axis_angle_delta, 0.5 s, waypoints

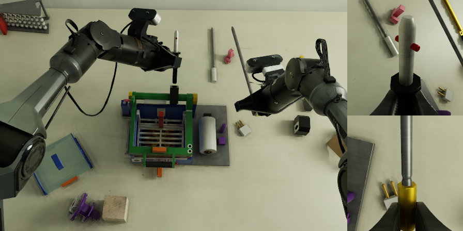R 375 -229 86, 14 14 -98, 26 -96 -10, 15. L 456 -19 161, 26 -70 -67, -50 -69 53, 14. Camera 3 2 849, 42 -3 -91, 0 -100 4

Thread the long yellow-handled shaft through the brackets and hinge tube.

right position: 0.9 5.0 3.0; rotation: 0.92 -0.32 -0.23 16.1; gripper: 0.0
left position: -0.1 0.0 0.0; rotation: -0.69 0.53 -0.48 0.1; gripper: 0.0
